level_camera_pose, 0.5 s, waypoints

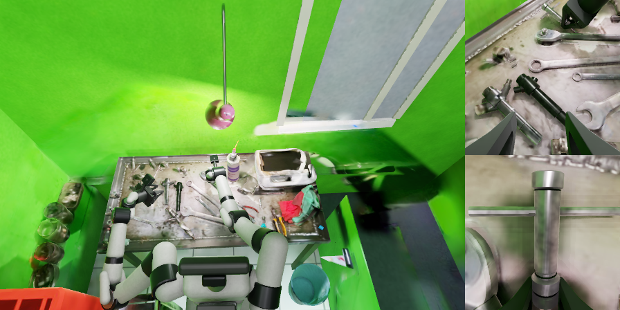R -87 1317 747, -8 89 45, 98 -1 19, 19. L -344 1142 575, 56 58 59, 72 1 -69, 39. Camera 1337, 0 83 56, 100 0 0
R478829437492589545598499519019 L414786394556558559572501431039

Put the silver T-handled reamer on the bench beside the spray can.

R478831437491589545598499520016 L414785394556558559572501431040
